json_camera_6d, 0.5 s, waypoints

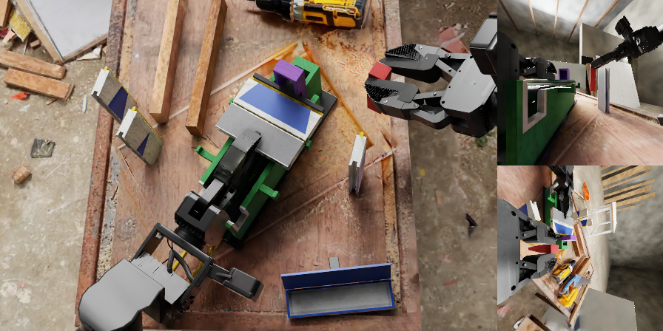R 177 -122 748, -67 -30 68, 55 -82 18, 22. L 9 -33 827, 55 -81 19, 16 32 93, 15. Camera 849, -17 -33 -93
{"right": {"position": [0.177, -0.122, 0.748], "rotation": [-0.499, -0.496, -0.711, 0.548, -0.816, 0.183], "gripper": 0.022}, "left": {"position": [0.009, -0.033, 0.827], "rotation": [0.819, 0.483, -0.311, 0.163, 0.324, 0.932], "gripper": 0.015}}

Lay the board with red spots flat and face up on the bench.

{"right": {"position": [0.177, -0.122, 0.748], "rotation": [-0.500, -0.496, -0.710, 0.549, -0.815, 0.184], "gripper": 0.006}, "left": {"position": [-0.025, -0.042, 0.760], "rotation": [0.793, 0.443, -0.418, 0.244, 0.398, 0.884], "gripper": 0.000}}
